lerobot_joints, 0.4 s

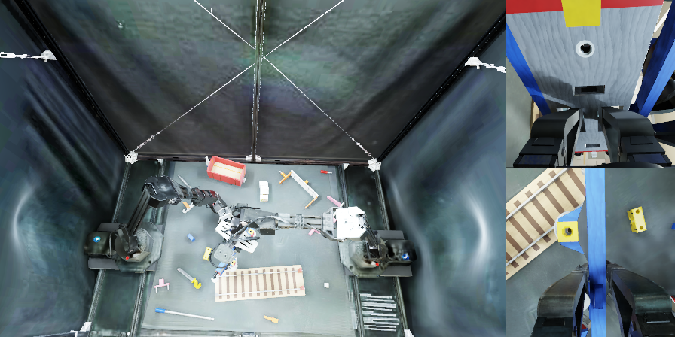R joints -4 29 -24 18 74 -66, -25 71 165, -27 21 -94, 51 86 4, 15. L joints 33 34 27 -89 90 63, 5 58 108, -85 -52 1, 0 2 100, 15. Camera -229 15 1235, 45 -1 -89, 2 -100 2
{"right_j1.pos": -4.2, "right_j2.pos": 28.6, "right_j3.pos": -24.1, "right_j4.pos": 17.6, "right_j5.pos": 74.0, "right_j6.pos": -66.2, "right_grip.pos": 25, "left_j1.pos": 33.0, "left_j2.pos": 34.2, "left_j3.pos": 27.1, "left_j4.pos": -89.5, "left_j5.pos": 89.9, "left_j6.pos": 62.6, "left_grip.pos": 24}

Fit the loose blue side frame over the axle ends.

{"right_j1.pos": -4.6, "right_j2.pos": 28.4, "right_j3.pos": -21.8, "right_j4.pos": 19.5, "right_j5.pos": 71.9, "right_j6.pos": -67.9, "right_grip.pos": 0, "left_j1.pos": 33.0, "left_j2.pos": 34.5, "left_j3.pos": 26.7, "left_j4.pos": -89.9, "left_j5.pos": 90.3, "left_j6.pos": 62.6, "left_grip.pos": 0}
